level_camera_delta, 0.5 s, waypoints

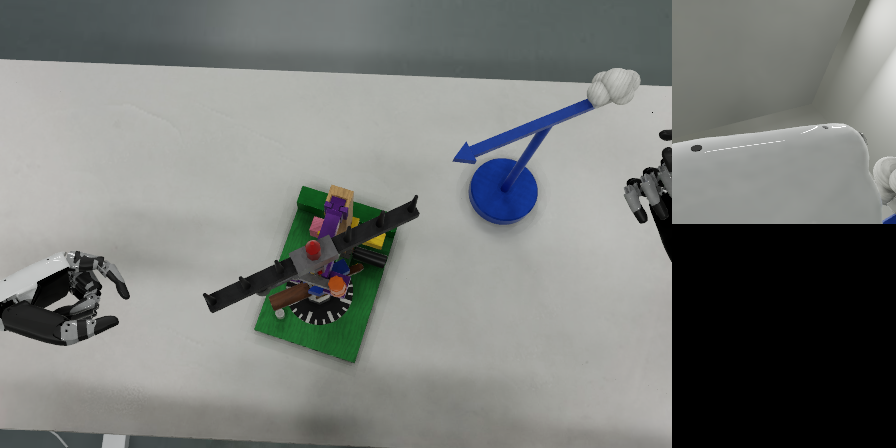R 319 616 273, -42 -74 53, 24 48 85, 22, tips -42 131 183, -42 175 195, -48 131 147, -67 136 137, -87 143 129. L -230 731 134, 98 -5 -21, 21 32 92, 24, tips 18 112 196, 17 171 199, 28 130 154, 49 134 148, 71 139 144. Camera 956, 0 96 30, 100 0 0

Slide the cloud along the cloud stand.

R525504527518504451506 L500500500500500500505t500500500i500500500m500500500
